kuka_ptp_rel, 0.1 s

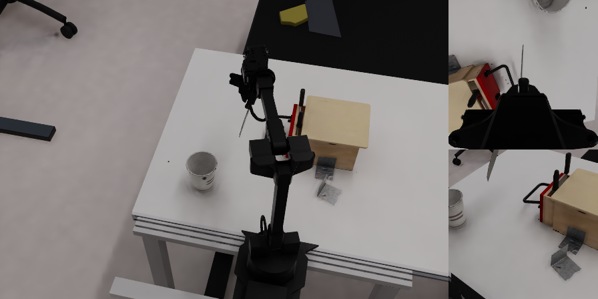R joints 18 -1 3 -2 80 -147, 310 109 226, 14 3 -99, 25 97 7, 12. Camera -529 -17 1118, 60 13 -79, 21 -98 -1

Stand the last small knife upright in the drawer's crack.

PTP_REL {A1 -1.56, A2 -1.67, A3 2.42, A4 -1.14, A5 -3.65, A6 -2.23}
GRIP(0.0)
